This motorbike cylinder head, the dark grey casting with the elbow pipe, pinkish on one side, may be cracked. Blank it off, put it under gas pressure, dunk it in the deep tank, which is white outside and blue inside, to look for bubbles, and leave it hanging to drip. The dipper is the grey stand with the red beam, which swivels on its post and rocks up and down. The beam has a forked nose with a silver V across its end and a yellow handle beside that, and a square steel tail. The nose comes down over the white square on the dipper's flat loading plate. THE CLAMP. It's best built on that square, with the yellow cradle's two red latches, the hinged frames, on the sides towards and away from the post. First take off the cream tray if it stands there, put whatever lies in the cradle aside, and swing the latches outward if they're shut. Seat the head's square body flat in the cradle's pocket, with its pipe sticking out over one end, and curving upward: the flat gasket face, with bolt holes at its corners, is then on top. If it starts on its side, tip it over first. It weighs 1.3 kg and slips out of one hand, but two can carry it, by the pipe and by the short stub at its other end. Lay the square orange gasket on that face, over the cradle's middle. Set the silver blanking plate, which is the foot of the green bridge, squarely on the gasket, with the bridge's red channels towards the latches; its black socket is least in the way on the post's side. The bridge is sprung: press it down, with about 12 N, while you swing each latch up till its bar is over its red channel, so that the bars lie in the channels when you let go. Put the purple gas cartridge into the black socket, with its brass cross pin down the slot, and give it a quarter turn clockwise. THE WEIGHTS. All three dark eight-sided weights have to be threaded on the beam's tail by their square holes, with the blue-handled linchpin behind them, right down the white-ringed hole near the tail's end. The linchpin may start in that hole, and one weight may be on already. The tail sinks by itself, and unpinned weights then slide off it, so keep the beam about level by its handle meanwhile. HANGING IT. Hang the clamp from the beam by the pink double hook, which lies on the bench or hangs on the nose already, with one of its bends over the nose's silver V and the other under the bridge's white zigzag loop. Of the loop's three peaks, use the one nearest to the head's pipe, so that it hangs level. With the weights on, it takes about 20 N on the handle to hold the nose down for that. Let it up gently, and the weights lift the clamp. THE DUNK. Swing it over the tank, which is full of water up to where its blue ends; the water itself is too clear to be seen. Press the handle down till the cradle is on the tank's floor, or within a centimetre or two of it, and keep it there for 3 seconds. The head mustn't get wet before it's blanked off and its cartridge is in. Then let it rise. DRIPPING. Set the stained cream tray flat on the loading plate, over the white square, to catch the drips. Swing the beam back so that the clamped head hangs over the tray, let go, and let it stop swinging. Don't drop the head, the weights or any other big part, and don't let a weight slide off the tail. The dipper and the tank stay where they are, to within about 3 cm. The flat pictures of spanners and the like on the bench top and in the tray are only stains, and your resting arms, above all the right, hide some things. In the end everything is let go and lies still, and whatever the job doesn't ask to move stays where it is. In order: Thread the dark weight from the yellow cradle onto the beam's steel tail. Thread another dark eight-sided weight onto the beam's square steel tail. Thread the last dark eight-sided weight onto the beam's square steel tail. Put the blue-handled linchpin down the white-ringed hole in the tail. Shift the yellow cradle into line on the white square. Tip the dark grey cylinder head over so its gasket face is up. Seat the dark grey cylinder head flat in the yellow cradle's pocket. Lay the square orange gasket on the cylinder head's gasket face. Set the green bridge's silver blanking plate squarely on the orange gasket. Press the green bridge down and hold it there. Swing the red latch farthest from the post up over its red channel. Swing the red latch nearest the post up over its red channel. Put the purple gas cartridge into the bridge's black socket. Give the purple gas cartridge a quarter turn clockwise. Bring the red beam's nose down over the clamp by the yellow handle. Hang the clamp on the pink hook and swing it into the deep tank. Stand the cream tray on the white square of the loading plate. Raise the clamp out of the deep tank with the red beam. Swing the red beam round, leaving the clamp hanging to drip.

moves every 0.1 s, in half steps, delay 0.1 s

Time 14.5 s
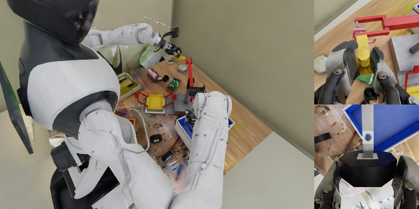C554 R540666344504593536600499493079e512605248 L534664465586546480480496402016e403636458

R502504512 L499500506
R502502514 L499500506
R502500514 L499500506
R502500514 L499500506
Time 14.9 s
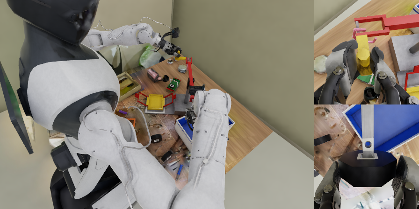C554 R540666347503594535600499493079e514604250 L534665465586546480480496402016e403636458

R502500516 L499498506
R500500516 L499498506
R500500514 L499498506
R500500514 L499498506
